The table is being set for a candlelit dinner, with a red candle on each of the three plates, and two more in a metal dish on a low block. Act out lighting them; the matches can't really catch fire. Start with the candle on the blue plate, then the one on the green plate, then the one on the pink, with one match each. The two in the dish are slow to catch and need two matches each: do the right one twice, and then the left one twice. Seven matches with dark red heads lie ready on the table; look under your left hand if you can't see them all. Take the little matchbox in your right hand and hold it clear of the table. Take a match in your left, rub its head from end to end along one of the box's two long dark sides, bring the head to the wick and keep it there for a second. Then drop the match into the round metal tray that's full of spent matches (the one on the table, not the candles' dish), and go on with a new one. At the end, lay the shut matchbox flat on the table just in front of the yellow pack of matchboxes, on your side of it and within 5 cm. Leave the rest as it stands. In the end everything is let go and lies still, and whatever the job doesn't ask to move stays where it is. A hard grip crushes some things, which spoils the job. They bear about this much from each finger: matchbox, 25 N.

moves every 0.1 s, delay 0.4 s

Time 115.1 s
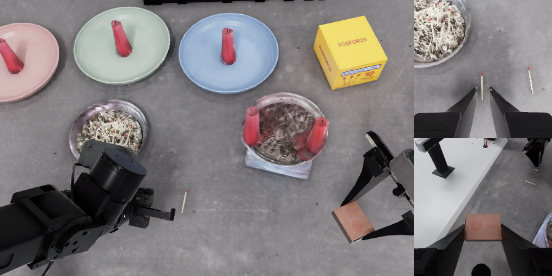C563 R540647291430565469460500591048 L460671311512587548597499477019

L498501500
hold
hold
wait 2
L499503499
L499506499
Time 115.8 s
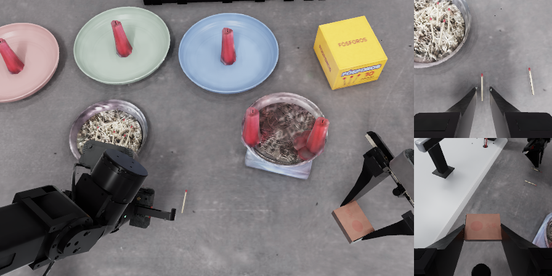C563 R540647291430565469460500591048 L460671312512587548597499477019

L499508500
L500507501
L501504501
L501504501
L501506501
L501505500
L501502501
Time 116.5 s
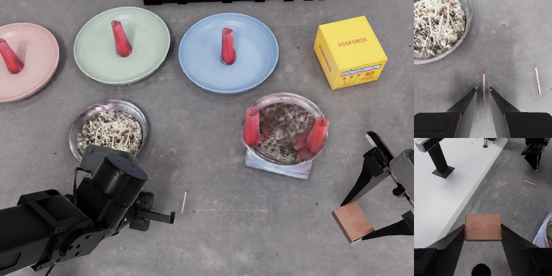C563 R540647291430565469460500591048 L459674311511587548597500478019

L500502499
L500502498
L500502498
L500502498
L500502498
